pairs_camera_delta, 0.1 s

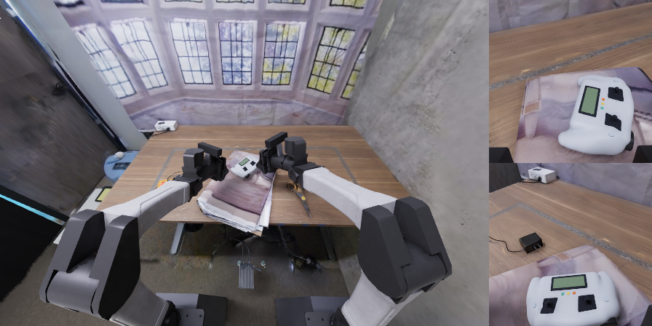R 75 4 660, -61 -23 75, 76 -45 48, 42. L -92 36 672, 48 -29 83, 87 32 -39, 30. Camera 640, -2 -68 -73

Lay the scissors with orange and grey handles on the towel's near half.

R: position x=+61 y=+28 z=+1 rotation rx=-5.7 ry=+10.5 rz=+1.3 grip=+1 | L: position x=-37 y=-21 z=-36 rotation rx=+5.5 ry=-0.2 rz=+0.2 grip=+1
